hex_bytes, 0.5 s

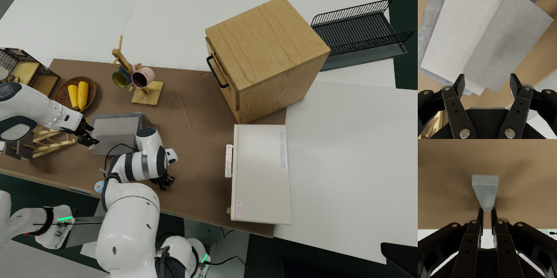R -348 896 96, -11 88 -46, 97 0 -23, 14. L -605 706 298, 0 100 0, 50 0 -86, 70. Camera 921, -14 93 34, 99 15 0

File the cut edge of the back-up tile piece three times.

7FE8057FA8067FE801FFF8007FB7FF800800800326
